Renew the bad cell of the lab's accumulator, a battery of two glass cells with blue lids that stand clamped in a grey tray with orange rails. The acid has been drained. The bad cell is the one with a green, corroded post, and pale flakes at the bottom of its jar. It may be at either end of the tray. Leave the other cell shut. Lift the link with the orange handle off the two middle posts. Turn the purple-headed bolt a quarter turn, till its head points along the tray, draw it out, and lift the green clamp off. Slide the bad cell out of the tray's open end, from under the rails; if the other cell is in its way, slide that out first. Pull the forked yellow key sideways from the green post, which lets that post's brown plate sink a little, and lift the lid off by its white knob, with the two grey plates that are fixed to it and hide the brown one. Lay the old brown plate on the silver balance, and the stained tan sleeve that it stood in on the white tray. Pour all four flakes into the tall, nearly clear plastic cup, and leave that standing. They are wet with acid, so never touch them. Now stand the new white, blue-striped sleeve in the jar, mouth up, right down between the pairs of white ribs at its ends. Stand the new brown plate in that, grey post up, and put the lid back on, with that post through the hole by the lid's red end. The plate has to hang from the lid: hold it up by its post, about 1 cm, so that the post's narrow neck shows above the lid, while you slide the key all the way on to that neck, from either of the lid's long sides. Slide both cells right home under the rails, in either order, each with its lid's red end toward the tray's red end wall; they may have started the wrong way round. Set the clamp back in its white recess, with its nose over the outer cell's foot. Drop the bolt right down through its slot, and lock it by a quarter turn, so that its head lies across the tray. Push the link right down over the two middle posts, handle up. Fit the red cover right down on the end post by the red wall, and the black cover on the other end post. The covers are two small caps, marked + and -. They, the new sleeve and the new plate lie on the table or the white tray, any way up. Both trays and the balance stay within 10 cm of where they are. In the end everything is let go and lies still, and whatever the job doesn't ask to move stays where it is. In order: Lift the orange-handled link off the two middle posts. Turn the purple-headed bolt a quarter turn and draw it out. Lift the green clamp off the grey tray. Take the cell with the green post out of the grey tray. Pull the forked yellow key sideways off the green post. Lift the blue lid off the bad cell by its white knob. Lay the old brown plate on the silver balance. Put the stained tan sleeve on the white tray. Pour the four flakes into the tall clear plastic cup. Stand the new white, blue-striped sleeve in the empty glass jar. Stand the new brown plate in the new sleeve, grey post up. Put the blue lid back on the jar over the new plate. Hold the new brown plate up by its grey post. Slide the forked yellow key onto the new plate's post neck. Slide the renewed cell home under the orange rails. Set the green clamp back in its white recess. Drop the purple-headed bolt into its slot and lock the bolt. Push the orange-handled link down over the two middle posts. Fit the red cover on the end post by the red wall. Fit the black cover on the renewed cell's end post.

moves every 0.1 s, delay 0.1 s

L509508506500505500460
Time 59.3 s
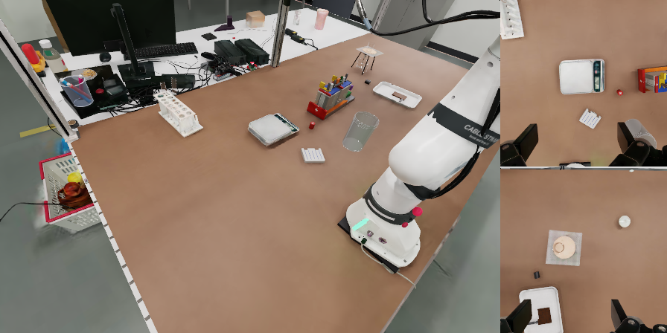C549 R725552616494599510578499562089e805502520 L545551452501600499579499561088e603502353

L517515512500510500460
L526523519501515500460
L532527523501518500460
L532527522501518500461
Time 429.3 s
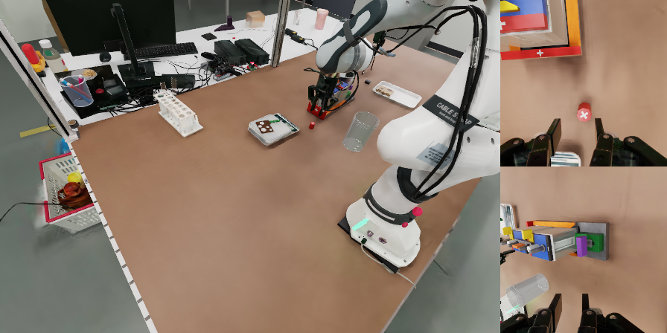C549 R668614541467578446562560550027e780510520 L590651460500600501565501424042e612508374

L500513494
L501512494
L501512494
L501509494
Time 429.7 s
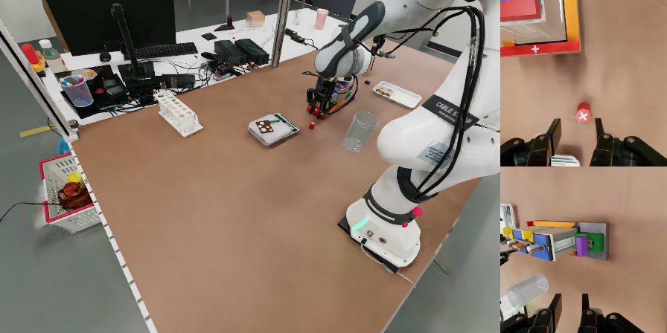C549 R668614541467578446562560550027e780510520 L589654460500600501565501424042e612509375

L502507495
L503504495
L503502496
L503502496
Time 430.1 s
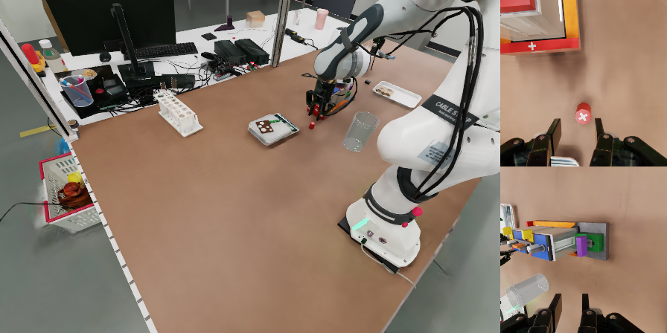C549 R668614541467578446562560550027e780510520 L589655459500600501565501424042e612510376

L503502496
L503502496
L503502496
L503502496
L503501496
L502500497
L501499498
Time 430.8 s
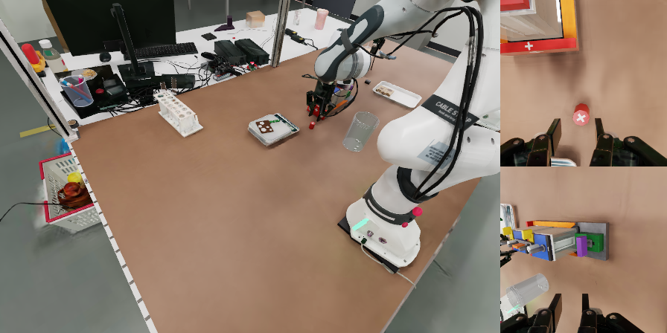C549 R668614541467578446562560550027e780510520 L590656459500600501565501424042e612510376

L501498499
L501498499
L501498499
L501498499
L501498499
L501498499
L501498499
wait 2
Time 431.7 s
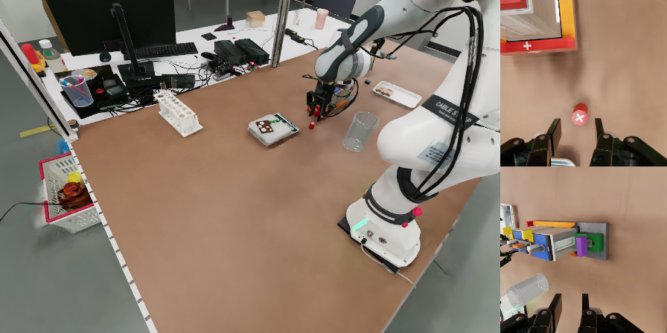C549 R668614541467578446562560550027e780510520 L590656458500600501565501424042e612509376

hold
hold
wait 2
L499501500500504500500
L499501499500508500500
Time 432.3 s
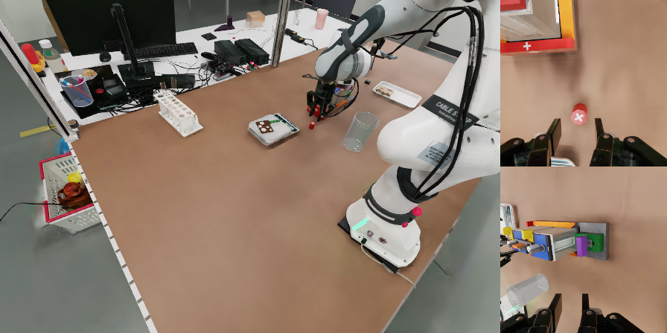C549 R668614541467578446562560550027e780510520 L590656458501600501565501424042e612509375

L499502498500512500500
L498502498500514500500
L498502498500514501500
L497501498500514501500
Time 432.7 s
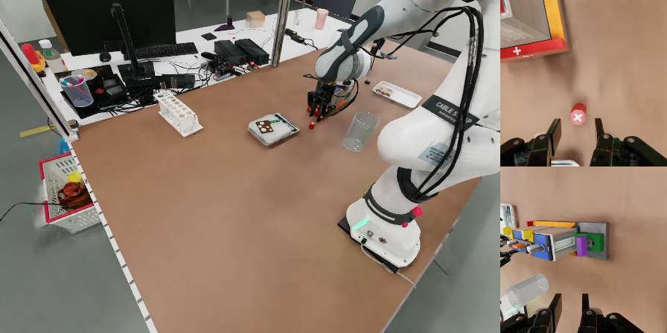C549 R668614541467578446562560550027e780510520 L590656458501600501554500416042e612509376

L498500499500510501500
L498500499500506501500
L498500499500503501500
L498500499
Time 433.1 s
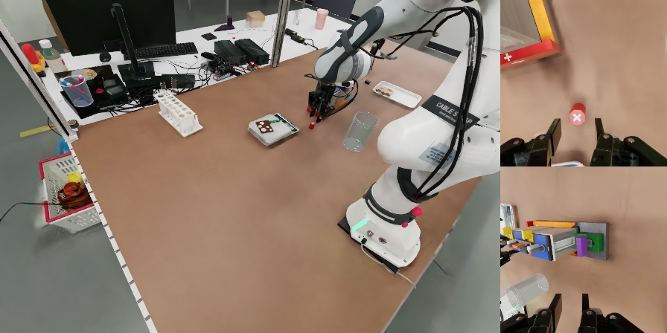C549 R668614541467578446562560550027e780510520 L590656458501600501548501412042e611509375

L497500499
L497499500
L497499500
L498499500
L498499500
hold
L498500500
L498500499
L498500499
L498500499
L498500500
L498500500
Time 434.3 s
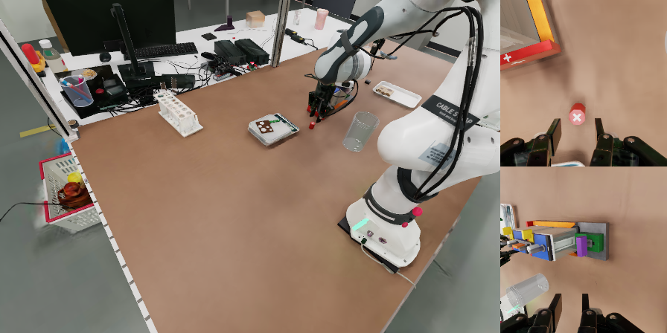C549 R668614541467578446562560550027e780510520 L590656457501600501547501412042e611509375

L498500500
hold
hold
hold
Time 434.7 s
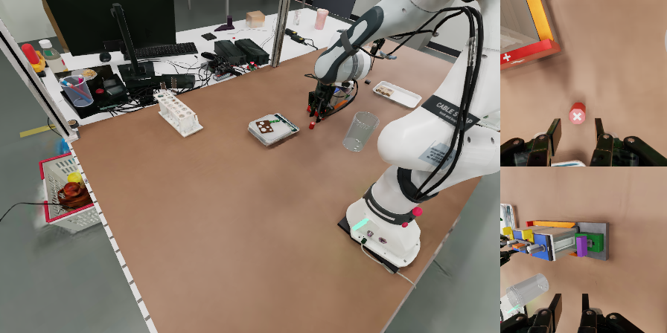C549 R668614541467578446562560550027e780510520 L589656457501600501546501411042e611509375

hold
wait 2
L499504503500501500500
L498508505500502500500
L497514505500504500500
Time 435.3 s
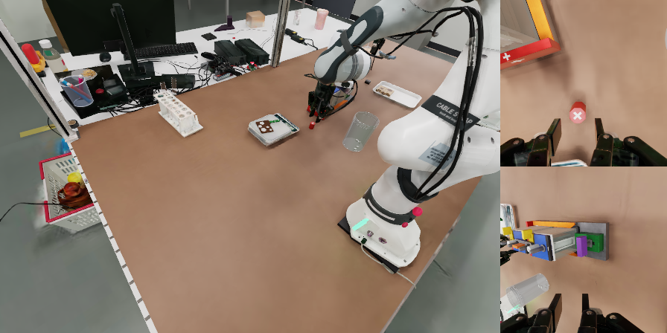C549 R668614541467578446562560550027e780510520 L589656458501600501546501411042e611509376

L497520505500505500500
L497520505499505500500
L498520504499504500500
L499519504
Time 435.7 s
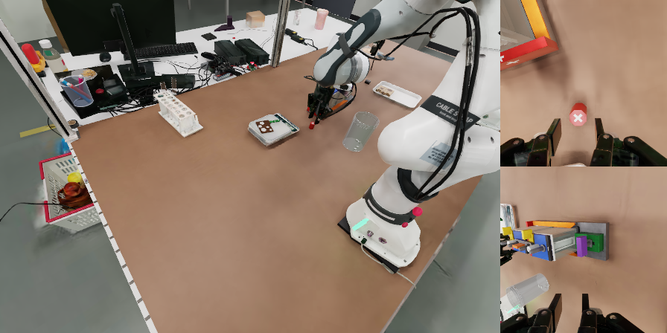C549 R668614541467578446562560550027e780510520 L589660457500600501543501410042e611510378

L499517505
L500517505
L500516504
L500513505
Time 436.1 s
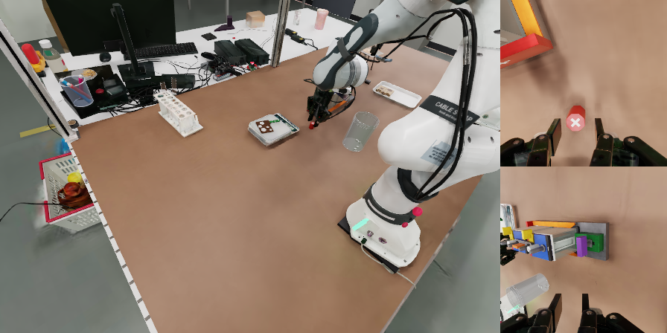C549 R668614541467578446562560550027e780510520 L589663457499600501542501409042e611512380

L500512504
L500512503
L500510504
L500509504
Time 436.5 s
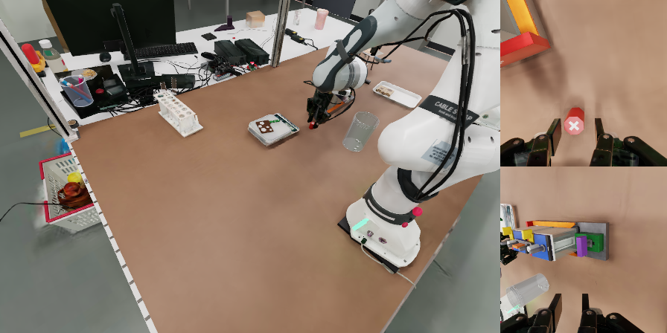C549 R668614541467578446562560550027e780510520 L589665457499600501541501409042e611512381

L500508504
L500507504
L500507504
L500506504
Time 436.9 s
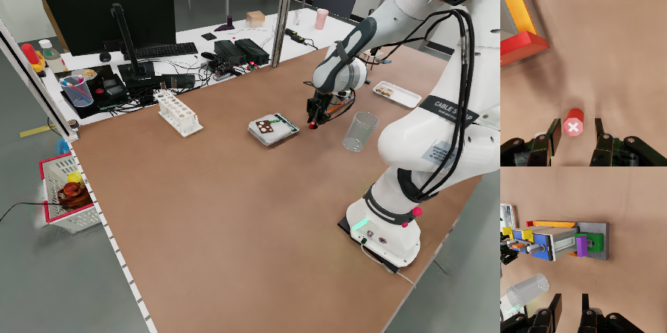C549 R668614541467578446562560550027e780510520 L589665457500600501541501409042e611513382

L500505504
L500503504
L500501503
hold
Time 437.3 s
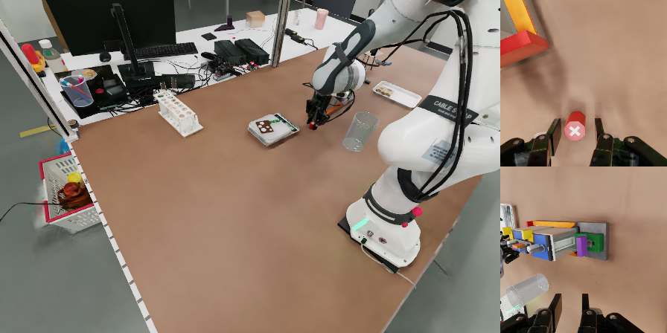C549 R668614541467578446562560550027e780510520 L589667458500600501541501409042e611514383

hold
hold
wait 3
L501499497500500500460
L502499496500500500460
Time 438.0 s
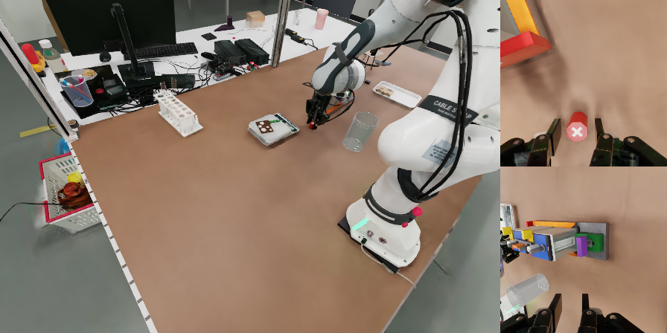C549 R668614541467578446562560550027e780510520 L589667458500600501541501409039e611514383

L502489494500500500460
L502480492500500500470
L504464496500499500477
L506451499499497500477
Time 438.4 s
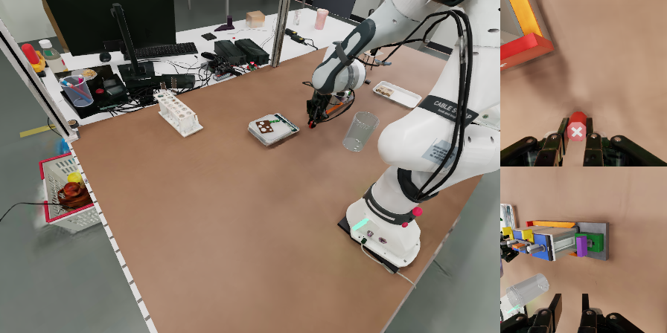C549 R668614541467578446562560550027e780510520 L589664459501600502541502409022e611513381

L512440509499494500477
L515435521498491500490
L518433530498488501490
L519434535498486502490
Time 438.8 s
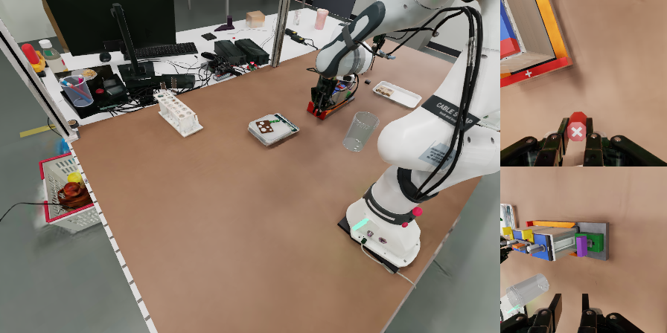C549 R668614541467578446562560550027e780510520 L593647466503600503546502411022e612509374

L518435536497485502490
L517436536497485503490
L515439535497485503490
L513442534497485503490
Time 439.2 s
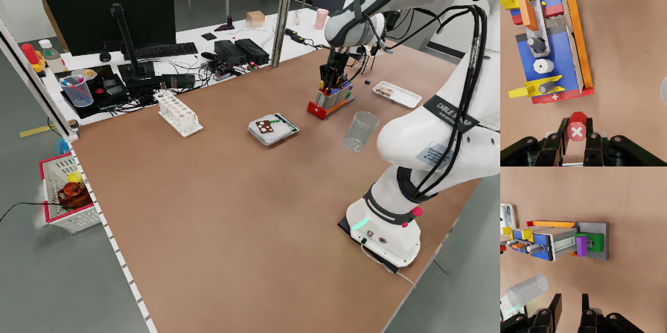C549 R668614541467578446562560550027e780510520 L602628479504600504557501418022e613507371

L509458527497487504490
L504475521497489504490
L499491513496491504490
L495505507496493504490
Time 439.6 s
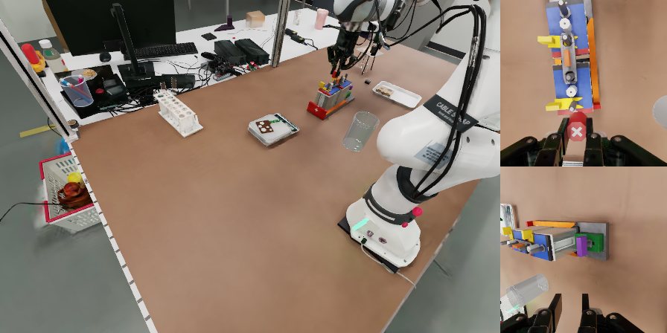C549 R668614541467578446562560550027e780510520 L607617487504600505565501424022e615508373

L493511503496495504490
L494512500497496504490
L494511499497496504490
L494507500498496504490
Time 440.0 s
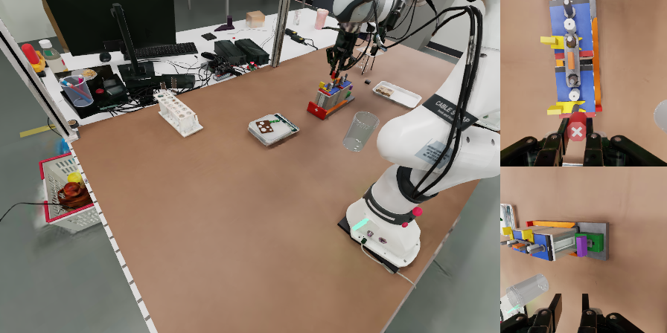C549 R668614541467578446562560550027e780510520 L607620487503600502566500425022e615509375

L495506501499497503490
L495507501499497503490
L495507501500497503490
L495505502500497503490
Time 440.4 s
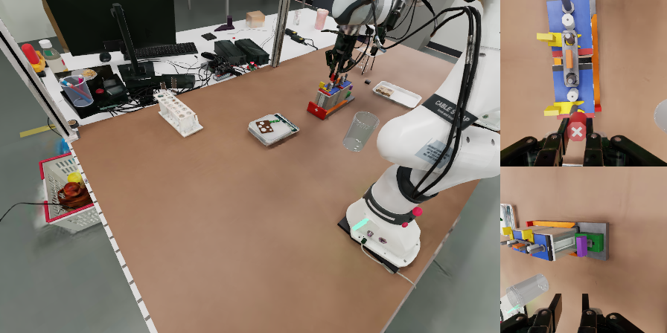C549 R668614541467578446562560550027e780510520 L606622487503600501566499425022e615510376

L495503501500497503490
L495501501500497503490
L495500501500497503490
L495500501500497503490
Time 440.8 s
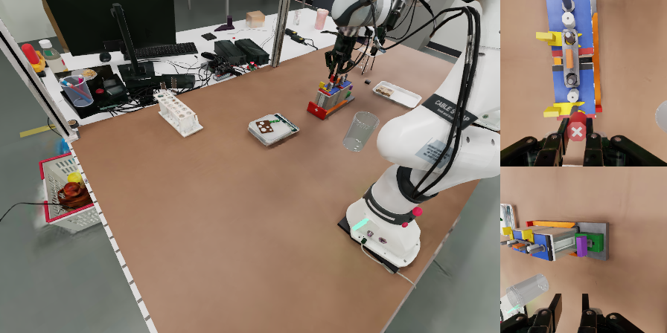C549 R668614541467578446562560550027e780510520 L606623487503600501566499425022e616510377

L495500501500497503490
L495500501500497503490
L495500501500497503490
L495500501500498503490
L496500501500499503490
L497500501
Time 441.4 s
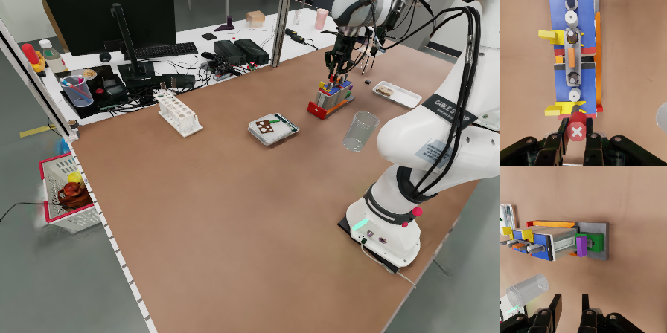C549 R668614541467578446562560550027e780510520 L606623487501600501568500427022e616510377

L497500500
L497500500
L497500500
L497500500
L497500500
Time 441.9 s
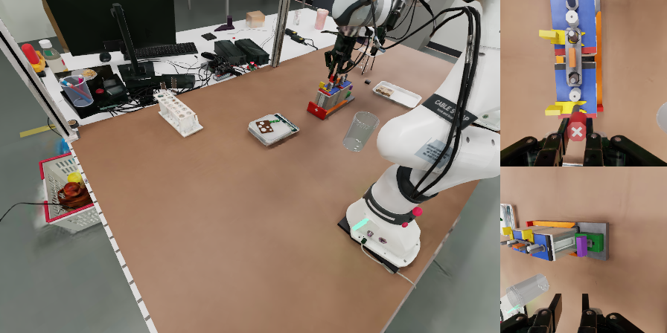C549 R668614541467578446562560550027e780510520 L606623487501600501568500427022e616510377

L498500500
hold
hold
hold
